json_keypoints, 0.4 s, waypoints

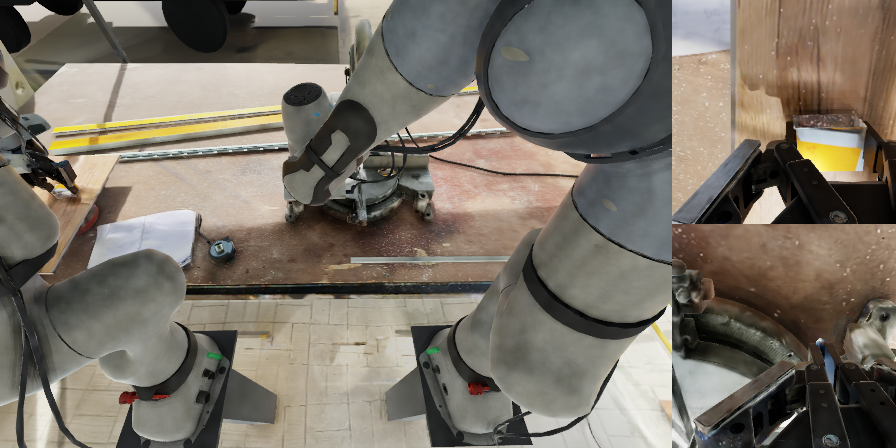R 404 23 104, 16 0 -99, -3 100 0, 8. L 449 744 106, -2 -1 -100, -12 99 0, 50. Camera -124 -26 705, 59 -1 -81, -2 -100 -1
{"right": {"points": [384.6, 23.1, 222.2, 404.7, 9.5, 103.9, 403.7, 37.3, 103.8]}, "left": {"points": [452.1, 745.3, 226.1, 445.2, 779.0, 106.0, 453.5, 709.9, 106.3]}}

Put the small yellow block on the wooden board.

{"right": {"points": [384.3, 23.0, 222.2, 404.6, 13.4, 103.9, 403.8, 33.4, 103.8]}, "left": {"points": [451.6, 748.9, 226.6, 446.0, 795.3, 107.0, 456.0, 704.6, 106.1]}}
